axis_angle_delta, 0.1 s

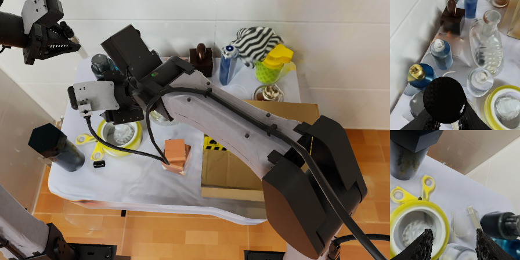R 309 171 169, 15 72 -68, 86 24 45, 39. L 420 237 233, 32 -70 -64, -93 -37 -7, 17. Camera 15 -42 678, 43 3 -90, 4 -100 -1

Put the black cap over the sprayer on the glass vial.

right position: -2.7 0.5 -1.7; rotation: -0.99 -0.13 0.07 12.7; gripper: 3.9
left position: 0.0 0.0 0.0; gripper: 0.3
